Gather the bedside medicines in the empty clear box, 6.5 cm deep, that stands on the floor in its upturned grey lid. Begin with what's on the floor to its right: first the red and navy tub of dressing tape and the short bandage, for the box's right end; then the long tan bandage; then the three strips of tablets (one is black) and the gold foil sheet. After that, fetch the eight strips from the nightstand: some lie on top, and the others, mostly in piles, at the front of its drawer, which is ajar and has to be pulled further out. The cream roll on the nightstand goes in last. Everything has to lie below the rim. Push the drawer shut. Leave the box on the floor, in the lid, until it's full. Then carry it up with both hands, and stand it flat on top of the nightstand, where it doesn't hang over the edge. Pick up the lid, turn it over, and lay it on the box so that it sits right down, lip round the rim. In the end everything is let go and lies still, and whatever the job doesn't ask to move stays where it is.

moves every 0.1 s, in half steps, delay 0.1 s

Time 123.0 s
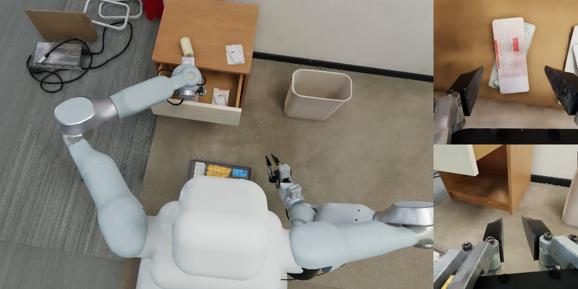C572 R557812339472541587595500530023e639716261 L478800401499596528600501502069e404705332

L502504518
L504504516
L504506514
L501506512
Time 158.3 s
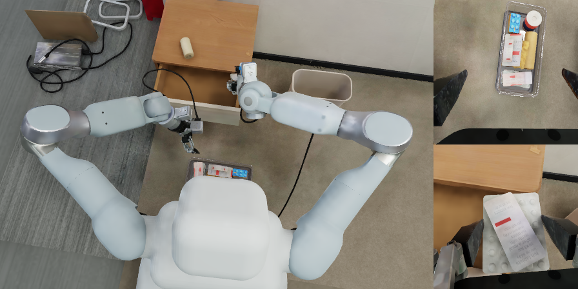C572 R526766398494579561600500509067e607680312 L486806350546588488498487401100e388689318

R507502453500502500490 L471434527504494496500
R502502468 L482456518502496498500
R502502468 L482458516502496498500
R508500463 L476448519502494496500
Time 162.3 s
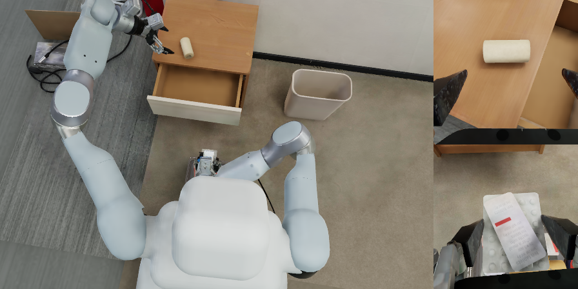C572 R493834343506578562600500491067e565737325 L463757435563575516525500403100e408688333

R471568477496506500490 L521532512
R470564479498506500490 L515522506
R468562483500506500490e475574454 L506510501
R472564483e489588437
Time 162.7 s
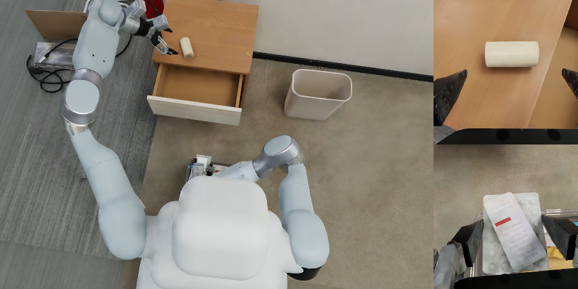C572 R486846340507578562599500488067e561752317 L466760436563576516525500403100e412691335

R477570478496508500490
R484572486498506500490
R487572491e494568430
R499576492e497558436
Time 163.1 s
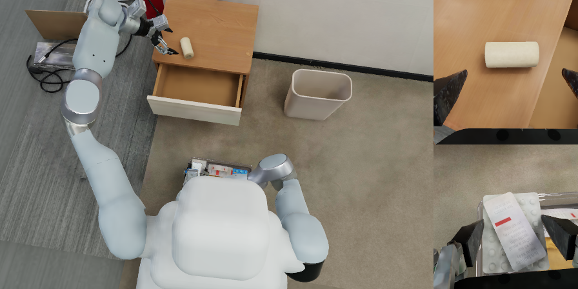C572 R482859338508578562599500486067e558766305 L466760436563576517525500403100e412691335

R505578491
R508558497
R506538497
R500518498500502500514
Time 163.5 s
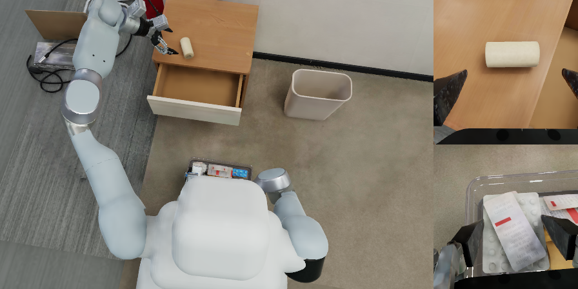C572 R482871337509579561599500485067e557773296 L466760437563576517525500403100e412691335

R500508498498502500507e507518473
R500502498498500502505e510516477
R504502498
R513482492492500501500
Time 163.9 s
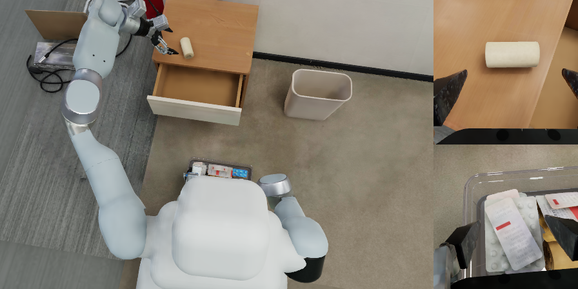C572 R483872338509579561599500485074e560775293 L466760437563576517525500403100e412691335

R523464487484500502500
R541470504478500504509e569488504
R545486511475500507509e574488500
R554496514473502507507
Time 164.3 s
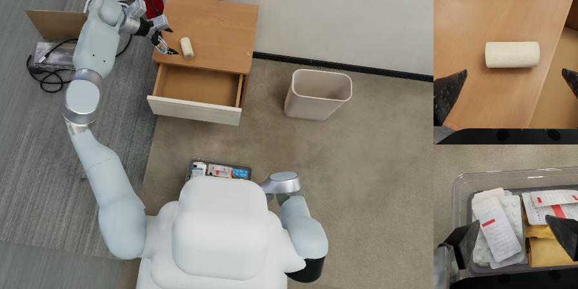C572 R490869335508588547599499485080e569773295 L466760437563576517525500403100e412691335

R550492517475502507500
R532490517486502504500
R526492515488500503517
R527498507482498504518
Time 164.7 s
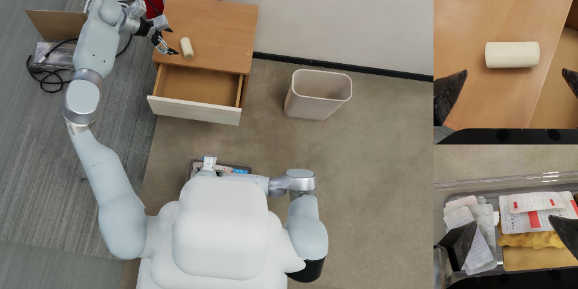C572 R497868336505594533599500485086e578770296 L466760437563576517525500403100e412691335

R538496518484502504513
R522494516492502503500
R515496510494500503500
R515498504492500503500
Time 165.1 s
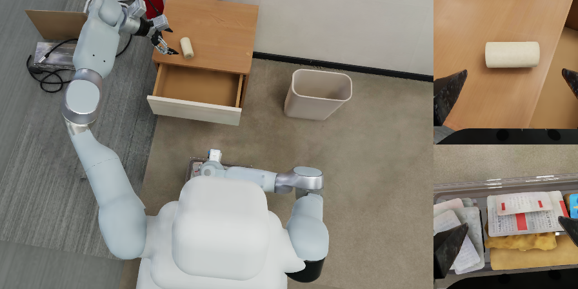C572 R502868337504597525599500485099e583767297 L466760437563576517525500403100e412691335

R521498510492500501500e516482514
R517498510494500501500e514482517
R519498512494500501500
R521500506492500501500
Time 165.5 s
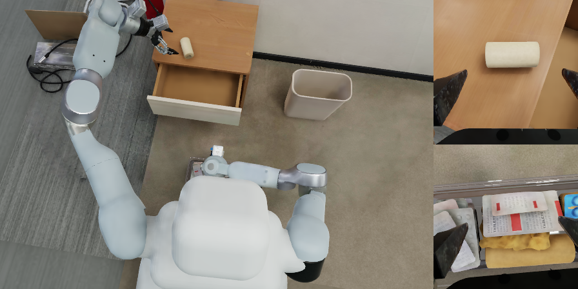C572 R505868338503598519599500485099e585765299 L466760437563576517525500403100e412691335

R517498510
R511498509
R505500506
R502498504
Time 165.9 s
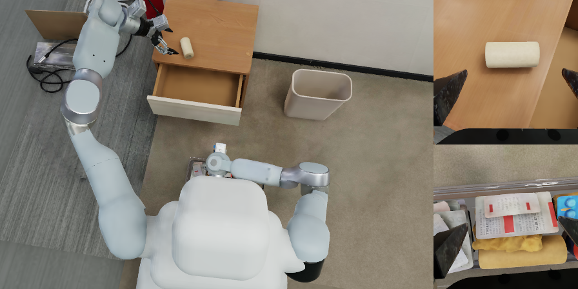C572 R507868338503598517599500485099e586764299 L466760437563576517525500403100e412691335

hold
hold
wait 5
R500512502
R500522504500500502500
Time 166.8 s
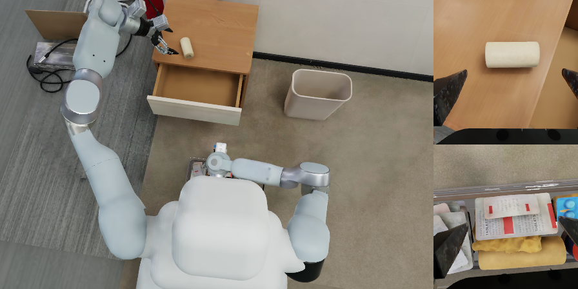C572 R507868339502598518599500485099e586764299 L466760437563576517525500403100e412691335

R504534504498500504500
R506540503
R511544505500500502500
R507546505500498504500
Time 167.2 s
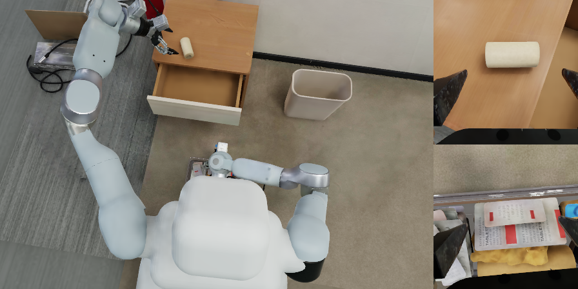C572 R507874342499598518599504485099e586765298 L466760437563576517525500403100e412691335

R506538499
R508526499
R500514496
R502510496
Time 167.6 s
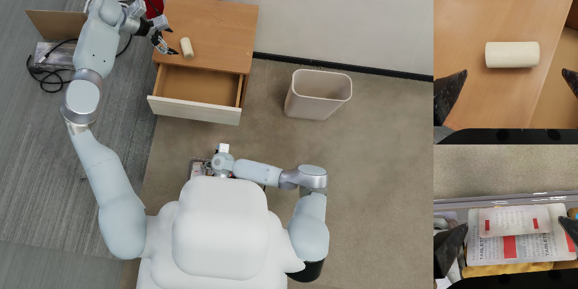C572 R507879342498598518599505486099e585766297 L466760437563576517525500403100e412691335

R502508496500500498479
R502508496500500498479
R500506496498500500470
R502506496498500500482
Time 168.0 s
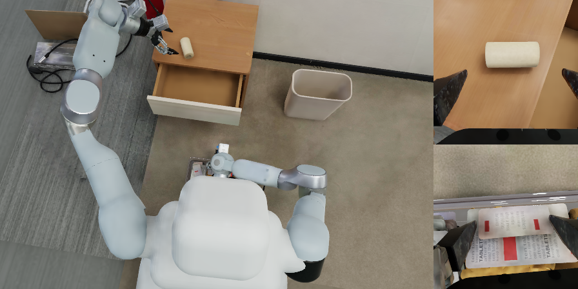C572 R507880342498598518599505486076e584766297 L466760437563576517525500403100e412691335

R502504496500500500489
R504504496
R504504496
R504504496
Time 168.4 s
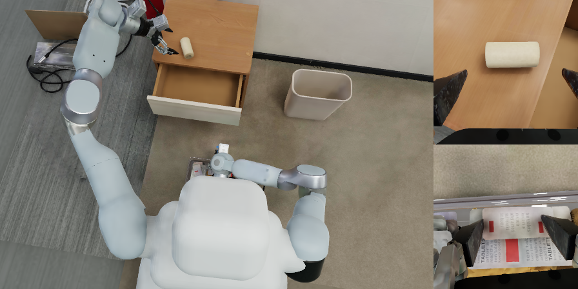C572 R507880342497598518599505486066e585766297 L466760437563576517525500403100e412691335

R504504496
R503492494
R503482492
R499472492512500497500
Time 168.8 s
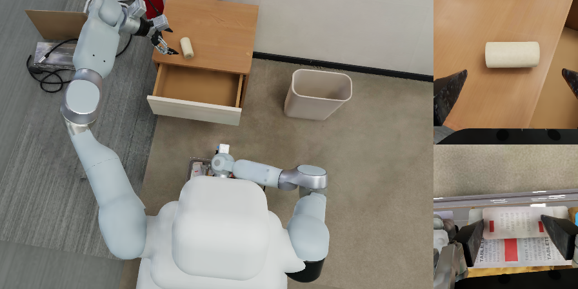C572 R509879341499598517599504486065e585766297 L466760437563576517525500403100e412691335

R494466499525502493500
R491470489531500491500
R490472483531500491500
R488482485518498496500
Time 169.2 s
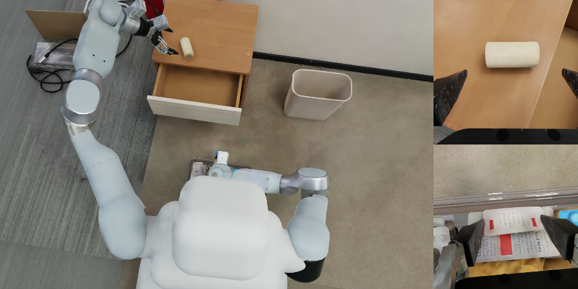C572 R510873341507592538599499484065e586767295 L466760437563576517525500403100e412691335

R487492489
R492494505
R494496505
R494496505
R494496505
R494496505
R496496504
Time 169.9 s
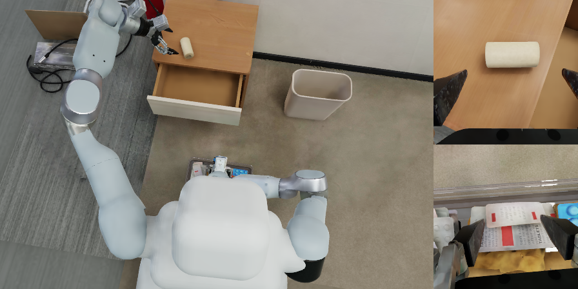C572 R509873340506592539599500485065e586768294 L466760437563576517525500403100e412691335

hold
hold
hold
R502502502498500502515
R506508503494500505515
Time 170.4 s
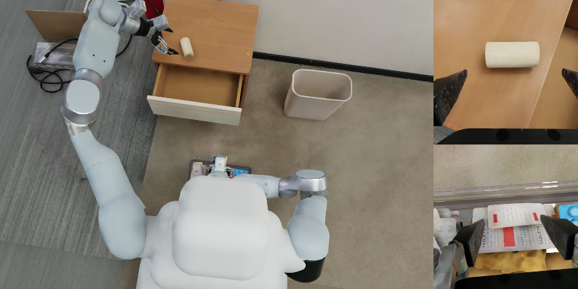C572 R508873340506592540599500485067e586767294 L466760437563576517525500403100e412691335

R513522505489500505525
R513526507485500506517
R513532509479502510511
R513536509477502513500
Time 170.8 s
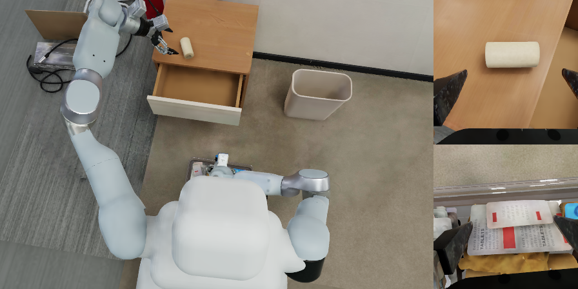C572 R508877340498596528599506486093e588767294 L466760437563576517525500403100e412691335

R517524510487502506500
R513510507
R502506500
R500508500
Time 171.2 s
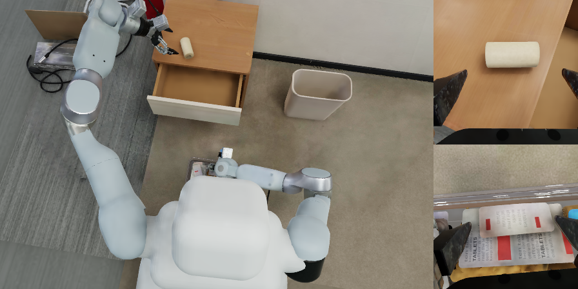C572 R510880341496597523599508485093e589766295 L466760437563575517525500403100e412691335

R502510500
R504510498
R504512498
R502512496
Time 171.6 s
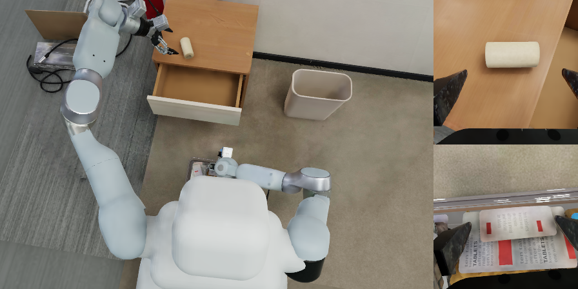C572 R510881342496597523599508485093e588766295 L466760437563575517525500403100e412691335

R502512496498500500492
R501510494498500500492
R503510494500500498486
R501506494500500498490
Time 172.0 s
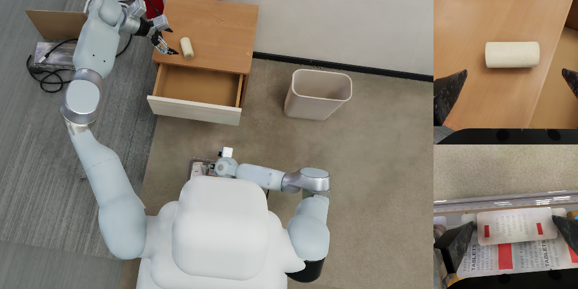C572 R510882343496597524599508485084e587766295 L466760437563575517525500403100e412691335

R503506492498500498481
R505506491498500498484
R505494489498500500484
R504482485498500500485
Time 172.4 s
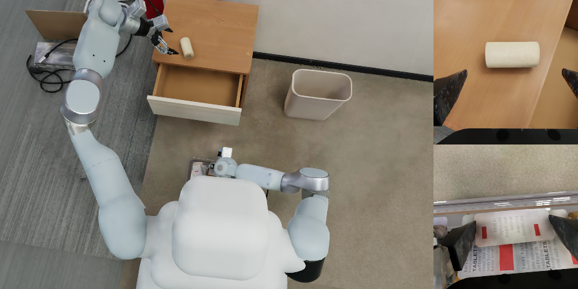C572 R510882342496597523599508485081e587766295 L466760437563575517525500403100e412691335

R503470490509500495490
R498464496519500490490
R495466491523498487490
R496470486525498487490
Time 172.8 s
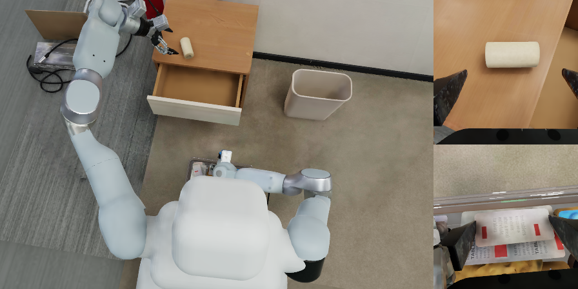C572 R512876342503594534599502485081e588766294 L466760437563575517525500403100e412691335

R494482487513500492490
R493498491
R498504502
R501506506
